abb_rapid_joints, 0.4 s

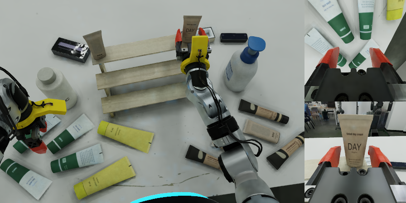R joints -51 -16 12 22 28 16 -25, 485 -128 158, 100 -7 -2, -7 -100 1, 49. L joints -113 71 -123 21 -34 17 -86, 263 261 91, -25 -4 -97, -95 -19 25, 56. Camera 83 20 639, 41 -5 -91, -12 -99 0
T_ROB_R: MoveAbsJ [-50.8,-15.7,12.3,22.1,28.0,15.7,-24.6], vmax, fine, tool0;
T_ROB_R: g_MoveTo 49.2;
T_ROB_L: MoveAbsJ [-113.0,71.2,-122.8,21.2,-34.3,16.9,-86.4], vmax, fine, tool0;
T_ROB_L: g_MoveTo 55.7;

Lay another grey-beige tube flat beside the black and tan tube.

T_ROB_R: MoveAbsJ [-51.8,-15.4,11.6,23.9,28.0,14.9,-24.2], vmax, fine, tool0;
T_ROB_R: g_MoveTo 29.3;
T_ROB_L: g_MoveTo 55.4;
